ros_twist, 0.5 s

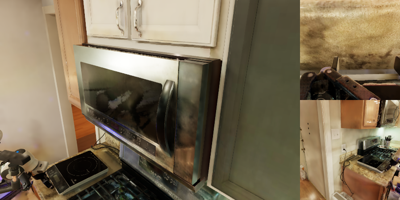R 220 -351 18, 40 -2 -92, 10 99 3, 88. Camera -126 -1543 1008, 70 62 -35, 67 -74 0

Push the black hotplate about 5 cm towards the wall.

twist: {linear: {x: 0.028, y: -0.002, z: 0.002}, angular: {x: 0.00, y: 0.01, z: 0.00}}
gripper: {position: 0.088}
